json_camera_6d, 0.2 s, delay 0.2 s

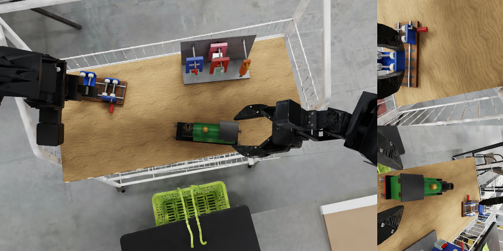R 112 18 878, -76 7 64, 10 -97 23, 66. L -268 -86 917, 4 -1 100, -99 -11 4, 38. Camera 979, 0 -23 -97
{"right": {"position": [0.112, 0.018, 0.878], "rotation": [-0.639, -0.237, -0.732, 0.098, -0.969, 0.229], "gripper": 0.066}, "left": {"position": [-0.268, -0.086, 0.917], "rotation": [-0.110, 0.994, 0.015, -0.993, -0.111, 0.037], "gripper": 0.038}}

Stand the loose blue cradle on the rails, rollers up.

{"right": {"position": [0.112, 0.018, 0.878], "rotation": [-0.639, -0.236, -0.732, 0.097, -0.969, 0.228], "gripper": 0.067}, "left": {"position": [-0.271, -0.082, 0.930], "rotation": [-0.124, 0.992, 0.021, -0.992, -0.125, 0.029], "gripper": 0.000}}
